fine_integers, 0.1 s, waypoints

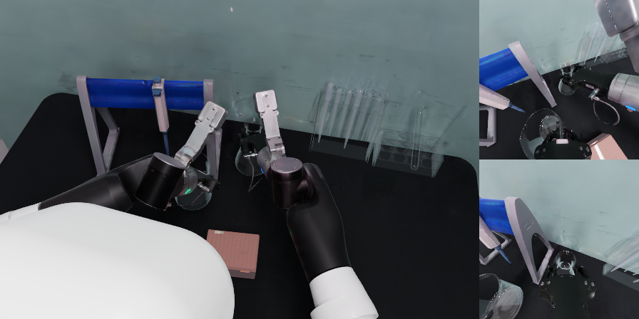R 677 63 146, 78 46 -43, 51 -86 -1, 38. L 529 130 139, 64 -7 -76, -23 -97 -11, 7. Camera -31 -109 983, 59 17 -79, 28 -96 0
67723,6251,14621,-23529,-6347,-14855,3782,52923,12968,13925,-29042,3935,-10709,739

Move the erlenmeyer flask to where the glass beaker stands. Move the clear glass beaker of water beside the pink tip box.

68137,6100,13543,-23567,-6340,-14952,2068,52922,12986,13885,-29091,4147,-10729,0
